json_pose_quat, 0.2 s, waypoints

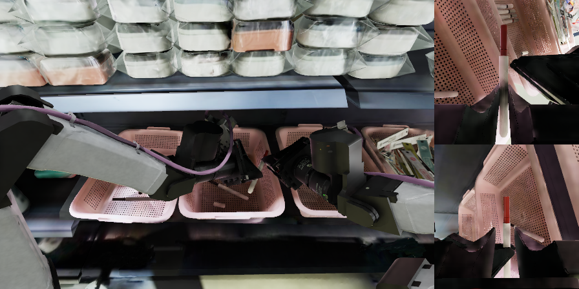R 293 -130 136, 89 26 -37, -16 -58 -80, 26. L 275 -94 116, 51 -78 -35, -42 -59 69, 10. Camera -94 5 532, 76 0 -65, -1 -100 -1
{"right": {"position": [0.293, -0.130, 0.136], "rotation": [0.342, -0.769, 0.302, -0.447], "gripper": 0.026}, "left": {"position": [0.275, -0.094, 0.116], "rotation": [0.450, 0.820, -0.063, 0.347], "gripper": 0.010}}

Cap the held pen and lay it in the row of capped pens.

{"right": {"position": [0.279, -0.153, 0.146], "rotation": [0.341, -0.768, 0.303, -0.450]}, "left": {"gripper": 0.000}}
